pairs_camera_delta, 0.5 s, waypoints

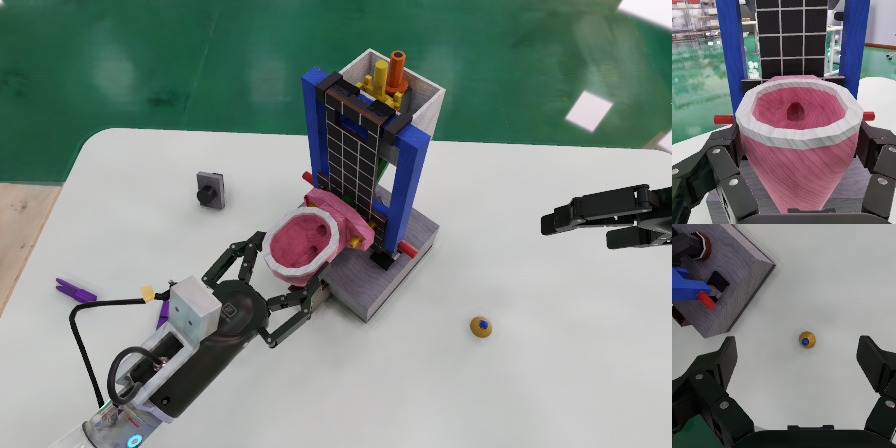R 274 11 473, -33 20 92, 94 18 30, 92. L -42 29 529, 66 -66 36, 75 57 -33, 78. Camera 651, -3 -49 -87

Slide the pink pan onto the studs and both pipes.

R: position x=+0 y=+0 z=+0 grip=+1 | L: position x=+2 y=-1 z=+1 rotation rx=-0.7 ry=-0.1 rz=-0.1 grip=-12
